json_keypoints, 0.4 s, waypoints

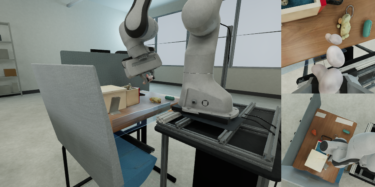R 210 51 150, -43 -15 -89, -16 -96 24, 25. Camera -238 576 229, 68 -70 -22, -72 -70 0
{"arm": {"points": [261.6, 69.4, 256.3, 213.5, 72.5, 144.0, 206.3, 29.2, 155.1]}}

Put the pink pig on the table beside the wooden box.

{"arm": {"points": [254.8, 78.2, 182.0, 217.8, 86.5, 66.1, 210.0, 44.4, 73.8]}}
